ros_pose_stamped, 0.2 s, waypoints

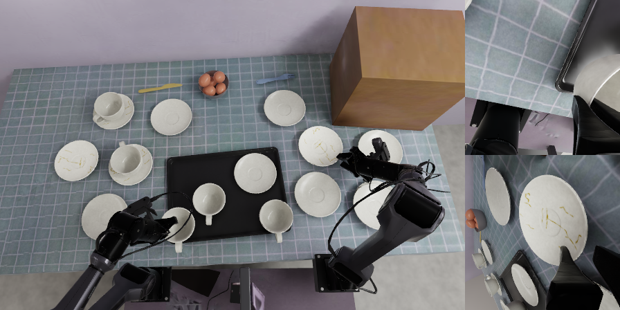R 338 -368 62, 52 50 -69, -51 -47 -72, 31. L 126 224 95, 5 -17 -98, 37 -91 18, 6. Camera -7 5 1033, 37 0 -93, -5 -100 -2
right_pose: {position: {x: 0.3376, y: -0.3680, z: 0.0618}, orientation: {x: -0.845, y: 0.363, z: -0.149, w: 0.362}}
right_gripper: {position: 0.0311}
left_pose: {position: {x: 0.1257, y: 0.2242, z: 0.0947}, orientation: {x: 0.978, y: 0.190, z: 0.006, w: 0.090}}
left_gripper: {position: 0.0057}

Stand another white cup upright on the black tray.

right_pose: {position: {x: 0.3371, y: -0.3748, z: 0.0559}, orientation: {x: -0.847, y: 0.368, z: -0.153, w: 0.352}}
right_gripper: {position: 0.0320}
left_pose: {position: {x: 0.1296, y: 0.2236, z: 0.1007}, orientation: {x: 0.977, y: 0.190, z: 0.019, w: 0.096}}
left_gripper: {position: 0.0000}
